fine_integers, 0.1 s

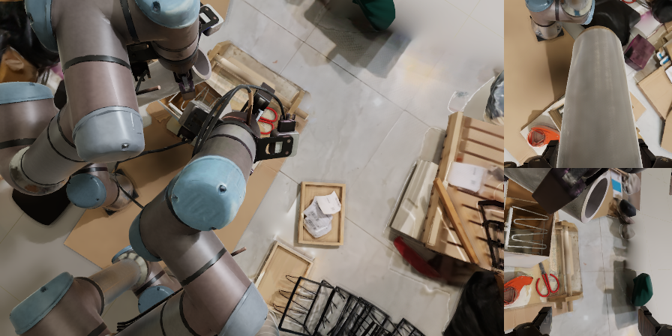R 544 40 629, 44 37 -82, 82 21 54, 87. L 477 209 581, -9 17 -98, 33 94 13, 79. Camera 453 -96 1204, 5 7 -100, 82 -57 0
54364,4001,62905,16693,23216,8747,8737,47677,20888,58142,-4932,-29740,-2301,7868

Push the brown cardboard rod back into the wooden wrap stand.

53813,3502,63308,16686,23065,8713,8760,47683,20887,58145,-4929,-29737,-2299,3799
